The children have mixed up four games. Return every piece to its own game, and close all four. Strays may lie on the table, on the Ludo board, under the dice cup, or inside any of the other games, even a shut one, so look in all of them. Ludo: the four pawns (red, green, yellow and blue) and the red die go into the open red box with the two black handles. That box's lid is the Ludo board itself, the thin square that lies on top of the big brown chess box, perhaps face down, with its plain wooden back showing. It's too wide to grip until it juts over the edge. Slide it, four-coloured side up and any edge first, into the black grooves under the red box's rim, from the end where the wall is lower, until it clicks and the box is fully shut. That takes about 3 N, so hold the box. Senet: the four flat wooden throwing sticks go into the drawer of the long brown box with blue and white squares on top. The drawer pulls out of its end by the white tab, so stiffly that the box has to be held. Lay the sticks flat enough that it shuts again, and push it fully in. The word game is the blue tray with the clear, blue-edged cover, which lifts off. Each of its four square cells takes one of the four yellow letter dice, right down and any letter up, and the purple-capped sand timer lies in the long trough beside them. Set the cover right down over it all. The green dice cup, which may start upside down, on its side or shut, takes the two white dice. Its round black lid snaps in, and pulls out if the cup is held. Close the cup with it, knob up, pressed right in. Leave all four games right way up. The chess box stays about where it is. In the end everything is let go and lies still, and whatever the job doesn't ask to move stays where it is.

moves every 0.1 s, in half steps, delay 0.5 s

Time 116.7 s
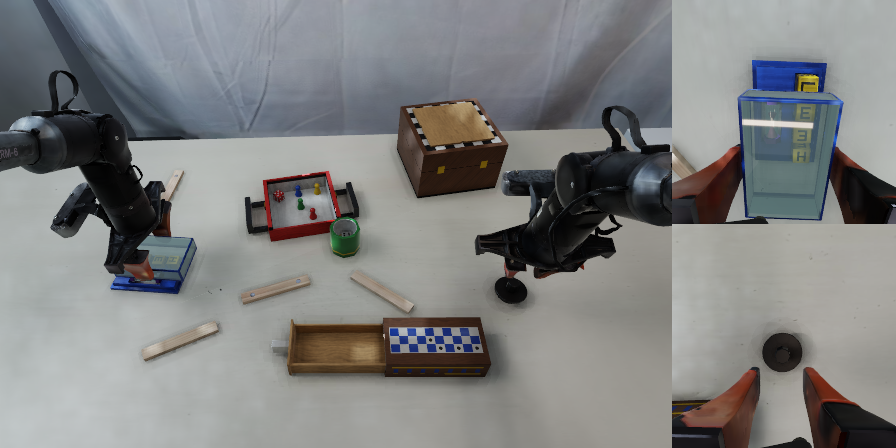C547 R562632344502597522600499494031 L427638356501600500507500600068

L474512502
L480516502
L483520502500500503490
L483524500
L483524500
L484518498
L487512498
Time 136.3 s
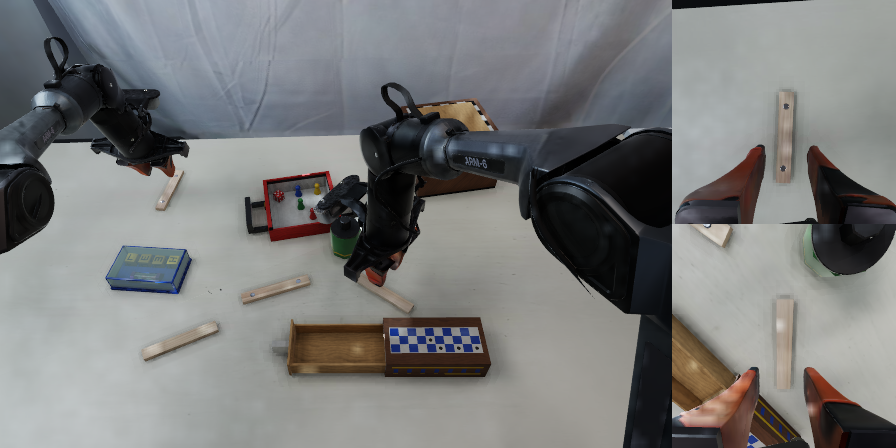C547 R515636346503600495562502578032 L414635405504594534600498492034

R501496504
R500498503
hold
hold
hold
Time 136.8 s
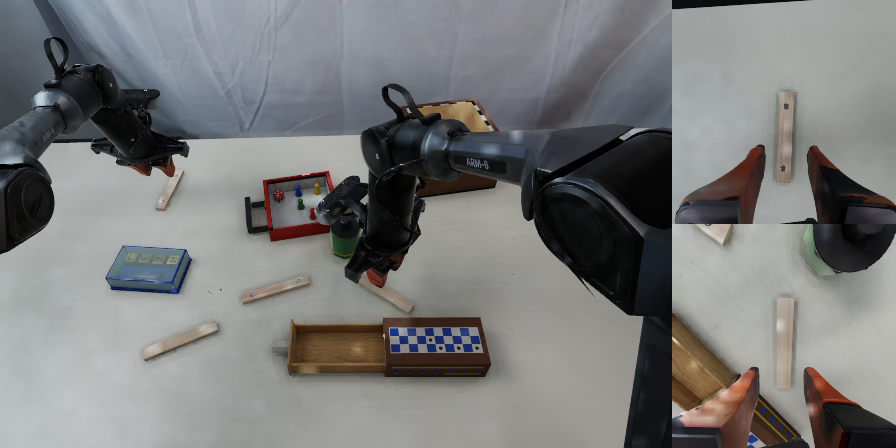C547 R515636346502600496562502579032 L414635405504594534600498492034

R500518500
R500536500
R500548500
R499550499
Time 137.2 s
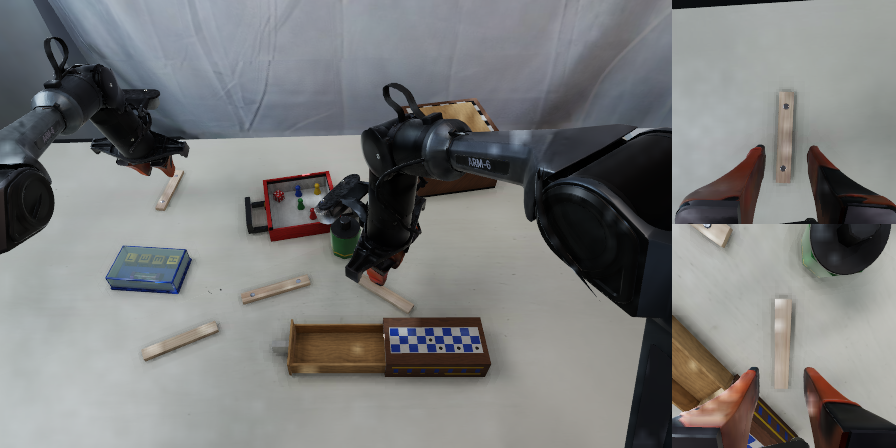C547 R515635346502600497561501579032 L414635405504594534600498492034

R500548497
R500534497
R500530497
R500528497
R500530497
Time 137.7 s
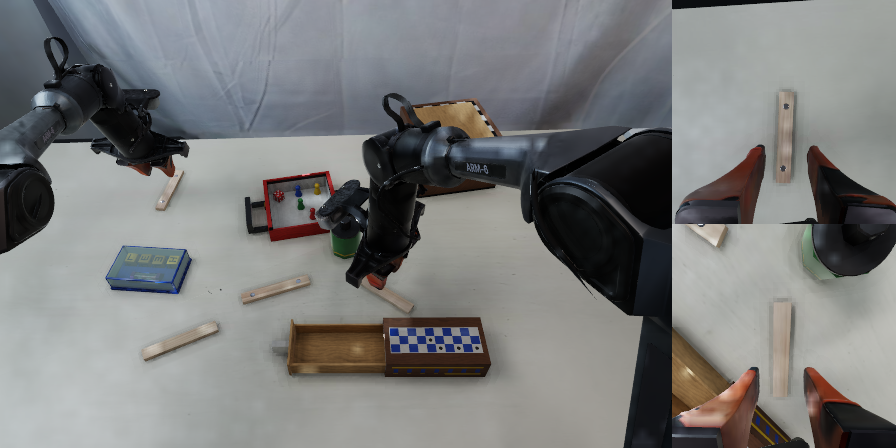C547 R515639347502600499561500579032 L414635405504594534600498492034

R502530496
R502530496
R502530496
R503524497
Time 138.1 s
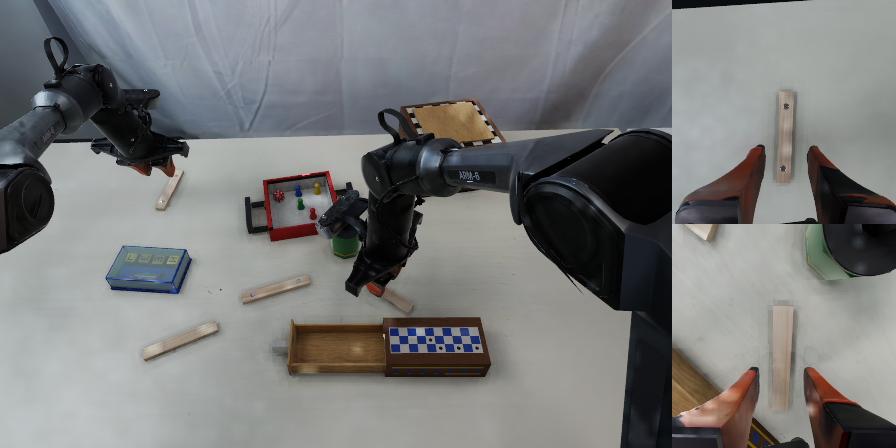C547 R515643347502600499561500579032 L414635405504594534600498492034

R503518497
R502512496
R502512496
R502512496
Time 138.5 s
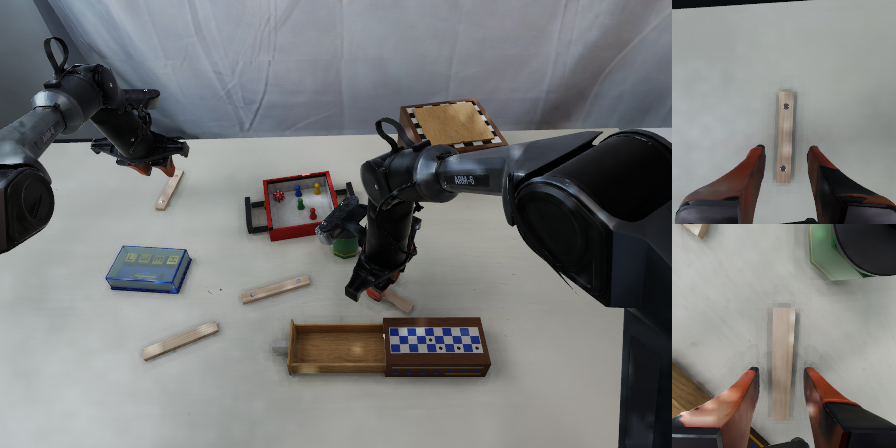C547 R515646347502600499561500579032 L414635405504594534600498492034

R502510496
R501506499
hold
hold
hold
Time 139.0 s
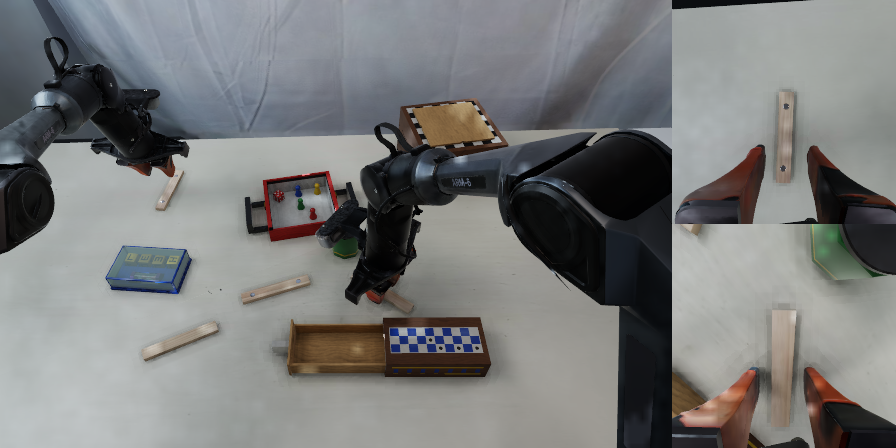C547 R515648347502600499561500579032 L414635405504594534600498492034

hold
R499500499499500499467
R499500499499500499467
R499498501499500499483
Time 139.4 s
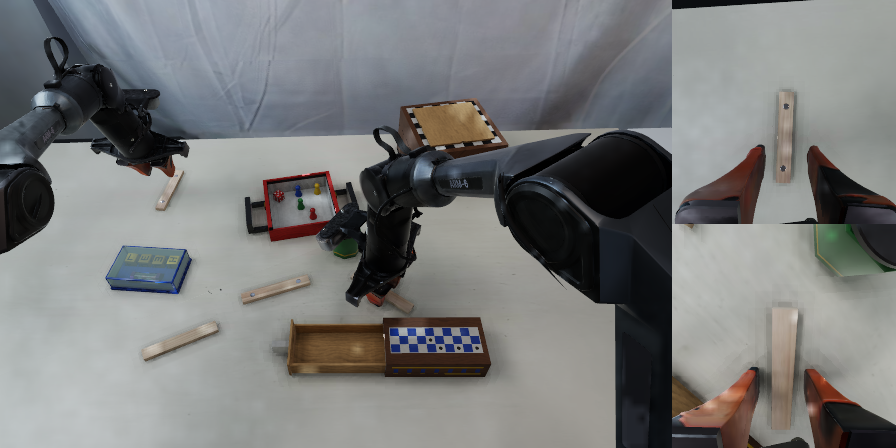C547 R515649346502600498561500579032 L414635405504594534600498492034

R499498501500500500484
R499498501500500500484
R500498500500500500484
hold
hold
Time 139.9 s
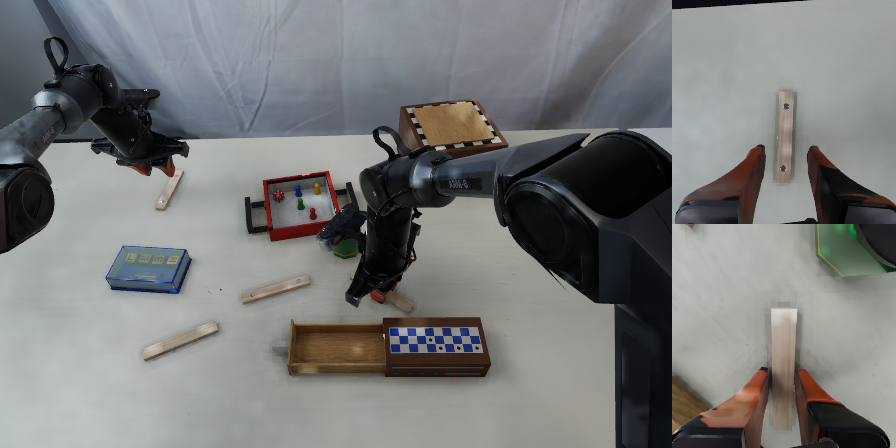C547 R515649346503600498561500579017 L414635405504594534600498492034

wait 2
R500468500
R499438499
R488424481503486497490
R477424467509472497490
R467446454510462496490
R466466450511458495490
R470480445511456495490
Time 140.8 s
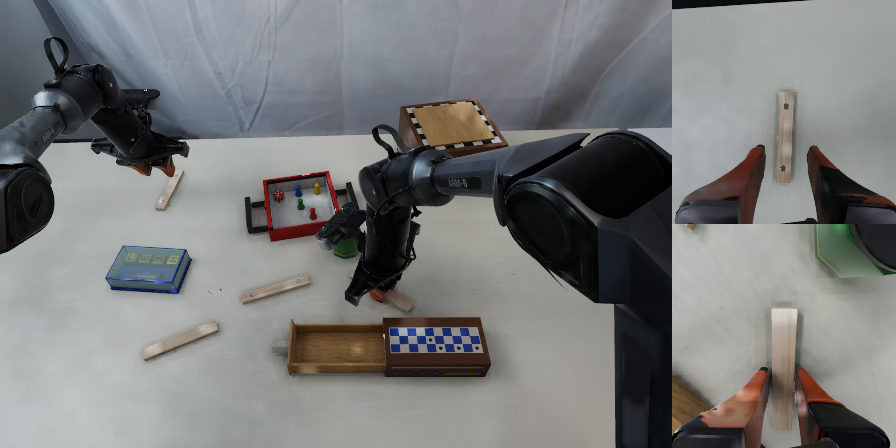C547 R515648346503600497561501579017 L414635405504594534600498492034

R473484445511456495490
R472484450513454496490
R469482455513456499490
R478486471511468500490
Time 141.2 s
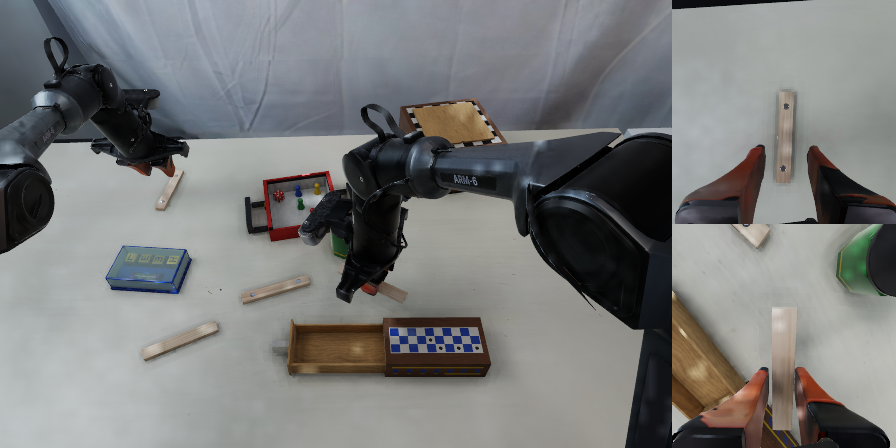C547 R510638342504600501549497587017 L414635405504594534600498492034

R479488475510472502490
R481490477510474502490
R481492477510474502490
R486492483508478503490
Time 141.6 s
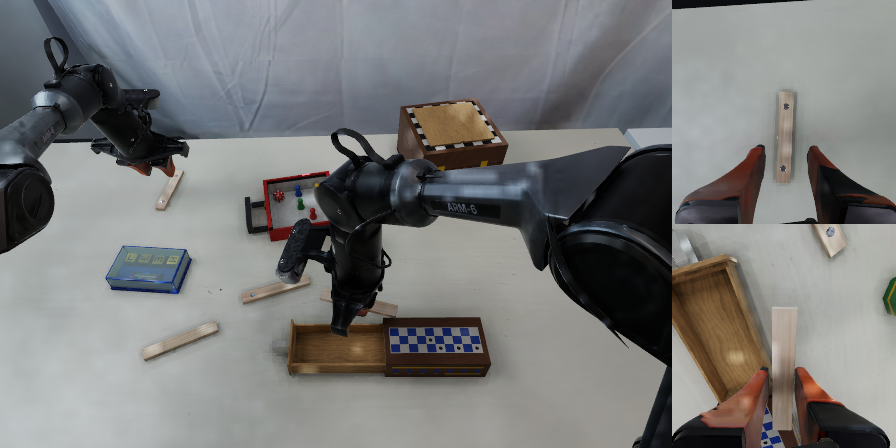C547 R506635332507600507527492596017 L414635405504594534600498492034

R490500490507484502490
R495506494506488503490
R496510496506490503490
R496512496506492503490
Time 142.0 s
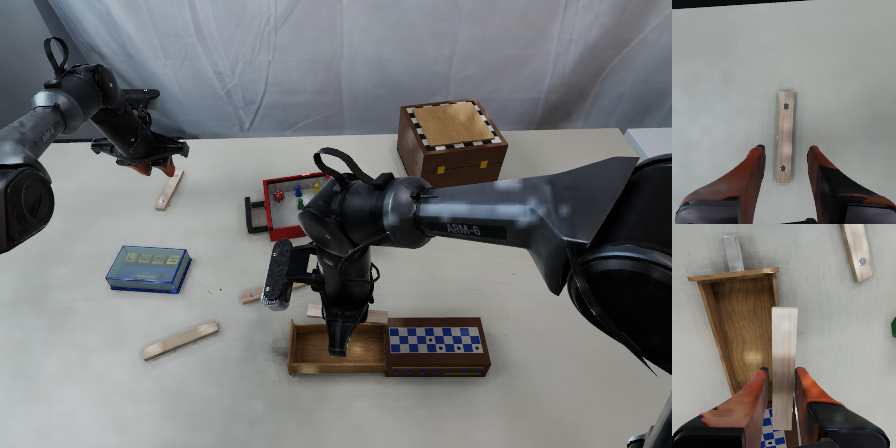C547 R502634327507599511512488599017 L414635405504594534600498492034

R496514498504492502490
R494514497504492502490
R497510497503494503490
R501508499
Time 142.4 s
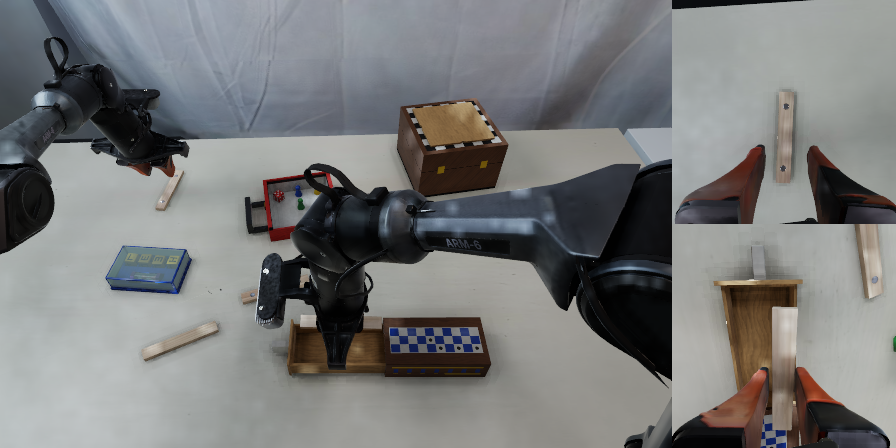C547 R500635325505599514505486599017 L414635405504594534600498492034

R503506500
R500504500
hold
hold
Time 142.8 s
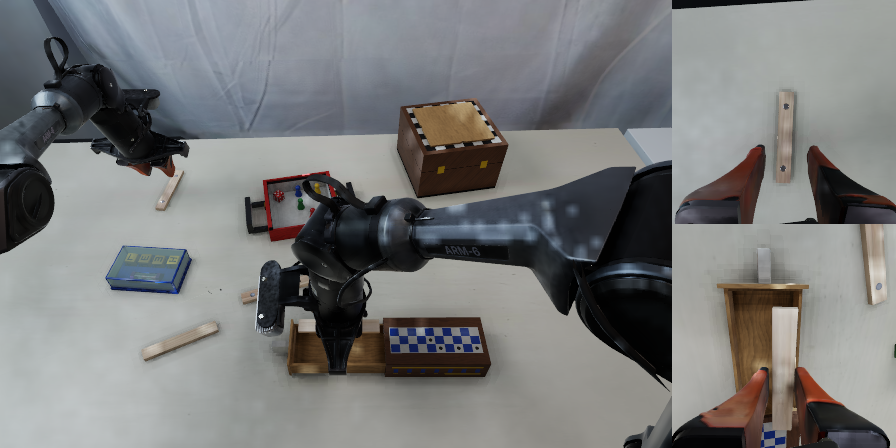C547 R500637324504599516502484599017 L414635405504594534600498492034

hold
hold
hold
hold
